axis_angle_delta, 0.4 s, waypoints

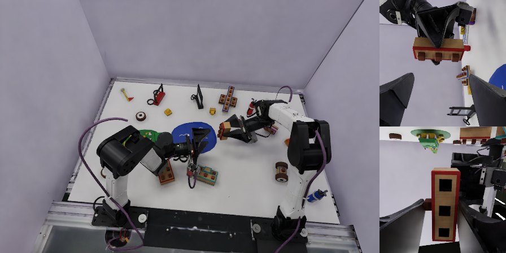R 355 -87 151, -16 84 -51, -98 -19 0, 42. L 308 -9 148, 24 -97 -1, -5 -1 -100, 85. Camera -135 50 882, 56 2 -83, 7 -100 3

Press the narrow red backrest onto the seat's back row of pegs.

right position: 0.0 0.0 0.0; gripper: 0.0
left position: 0.6 -1.4 0.3; rotation: 0.06 -0.68 -0.73 4.6; gripper: 8.6
